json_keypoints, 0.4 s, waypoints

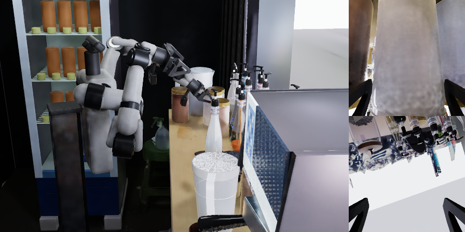R 279 -244 419, 93 3 -38, 9 95 30, 89. L 561 112 150, 74 -14 -66, 19 98 0, 86. Camera -304 -1635 767, 34 87 -34, 93 -36 0
{"right": {"points": [168.2, -247.4, 464.8, 274.2, -295.8, 403.2, 284.2, -191.9, 435.6]}, "left": {"points": [472.5, 128.7, 229.3, 570.8, 164.4, 150.1, 551.1, 60.1, 149.7]}}

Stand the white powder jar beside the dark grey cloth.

{"left": {"points": [408.7, 138.3, 256.8, 508.1, 140.0, 178.7, 477.4, 66.5, 178.6]}}
